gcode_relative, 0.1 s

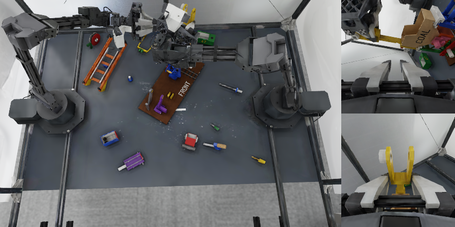R 244 -76 280, 81 -52 -28, -54 -84 -2, 38. L 286 40 219, -14 -99 -6, -20 8 -98, 19. Camera -319 -13 968, 30 1 -95, -2 -100 -1

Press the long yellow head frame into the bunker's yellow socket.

T1 G91 G1 X0.0 Y0.1 Z0.7 A0.0 B0.0 C0.0 S0.0
T2 G91 G1 X0.0 Y0.0 Z0.0 A0.0 B0.0 C0.0 S18.8
